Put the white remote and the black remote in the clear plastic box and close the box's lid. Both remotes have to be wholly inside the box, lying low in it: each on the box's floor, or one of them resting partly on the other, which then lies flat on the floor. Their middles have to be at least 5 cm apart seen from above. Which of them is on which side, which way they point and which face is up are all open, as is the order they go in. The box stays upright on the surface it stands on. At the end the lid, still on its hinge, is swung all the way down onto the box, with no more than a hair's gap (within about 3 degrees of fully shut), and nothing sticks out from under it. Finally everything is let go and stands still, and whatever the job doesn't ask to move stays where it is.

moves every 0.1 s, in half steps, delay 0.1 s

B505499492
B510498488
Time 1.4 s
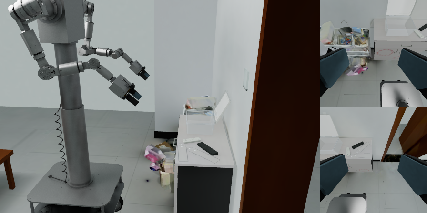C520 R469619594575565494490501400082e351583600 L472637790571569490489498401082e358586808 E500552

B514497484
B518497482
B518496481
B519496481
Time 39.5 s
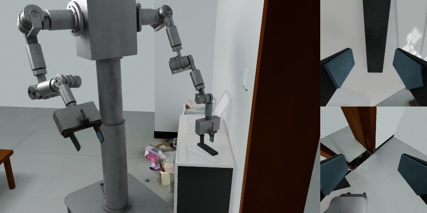C520 R435619474550566443424502436082e356594557 L568701637499600499413499451064e538580665 E500552

L502506501
L502506501
L500504500
hold
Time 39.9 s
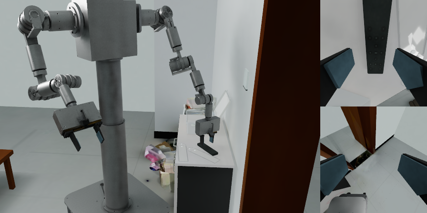C520 R435619474550566443424502436082e357595557 L568702638499600500413499451064e538581665 E500552

hold
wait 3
L499508502
L496512502
L496514502
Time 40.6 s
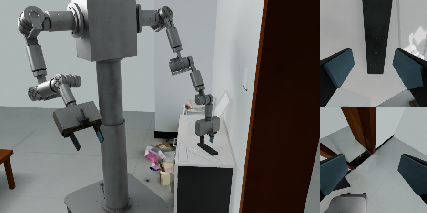C520 R435619474550566443424502436082e357596556 L568703638499600500413499451064e538581665 E500552

L496512502
L497508500
L499508502
L500510500
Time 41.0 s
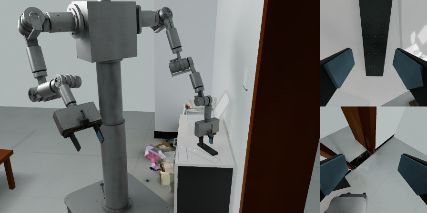C520 R435619474550566443424502436082e357597556 L568705638499600500413499451064e538583666 E500552

L500510500
L500508500
L500508500
L500508500
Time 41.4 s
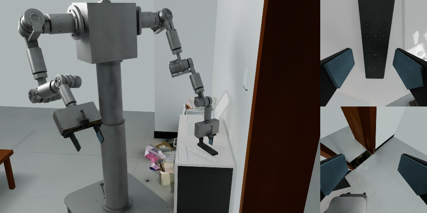C520 R435619474550566443424502436082e357598555 L568706638499600500413499451064e538585666 E500552

L500506500
L500506500
L500506500
L500506500
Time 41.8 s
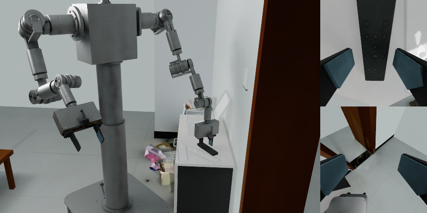C520 R435619474550566443424502436082e357599555 L568707638499600500413499451064e538586666 E500552

L501506498
L500506500
L500506500
L500506500
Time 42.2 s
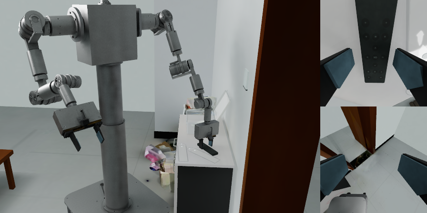C520 R435619474550566443424502436082e358600554 L567708638499600500413499451064e538587666 E500552

L500506500
L500506500
L500504500
L500504500500500500468
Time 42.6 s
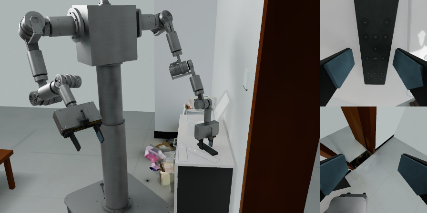C520 R435619474550566443424502436082e358601554 L567709638499600500413499451064e538587666 E500552

L500502500500502500468
L500500500500502500482
L501500498500500500492
L500502500500500500492
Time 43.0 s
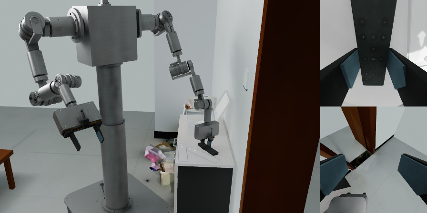C520 R435619474550566443424502436082e358601554 L568710638499600499413499452041e538588666 E500552

L500502500500500500492
hold
hold
hold
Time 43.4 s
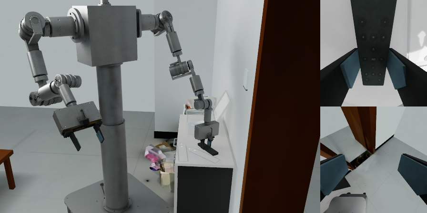C520 R435619474550566443424502436082e358601554 L567710638499600499412499452041e539588666 E500552

hold
Le502502501
L499500502e504504508
L499498502500498503490e506508521
L498498506499498504490e507510529
L501494508499498504490e509516546
L500490510497496503490e509520559
